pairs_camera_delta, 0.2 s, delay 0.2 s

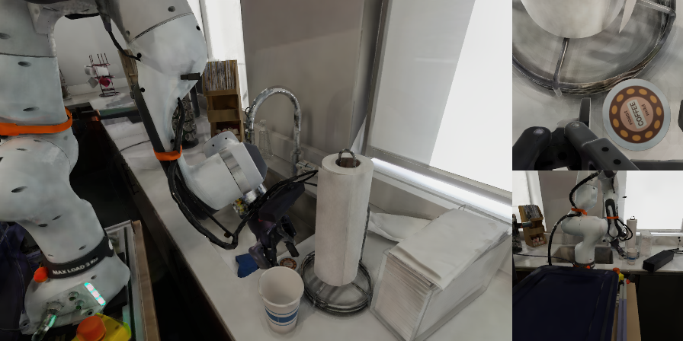R 77 225 627, 49 86 14, -57 44 -70, 68. Camera 550, -8 -87 -48

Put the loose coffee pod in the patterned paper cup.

position x=+0 y=+0 z=+0 grip=-44
